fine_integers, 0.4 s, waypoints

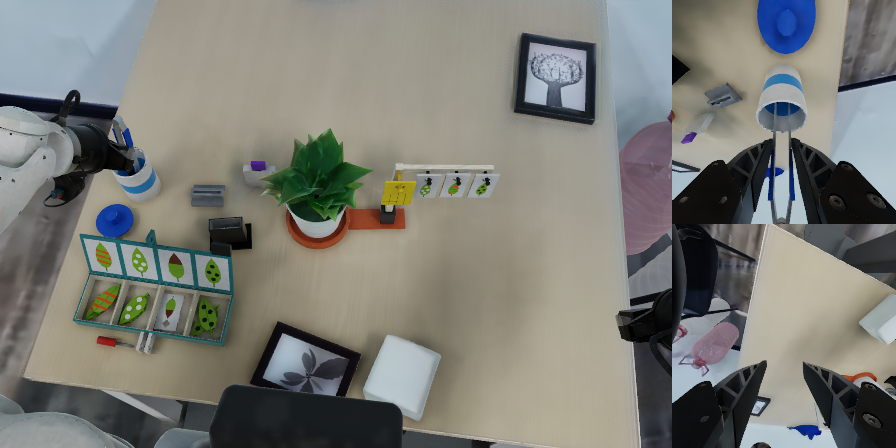R 310 -400 217, 32 12 -94, -34 94 1, 43. L 531 412 129, 56 -16 -81, 28 96 0, 22. Camera 20 -25 988, 43 6 -90, 13 -99 0
31007,-39961,21672,-4800,27563,923,4312,53107,41197,12898,3545,24979,-1073,2233

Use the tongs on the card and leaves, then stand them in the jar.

30928,-40034,21733,-4745,27670,1057,4230,52909,41172,12098,3596,25019,-1013,2056
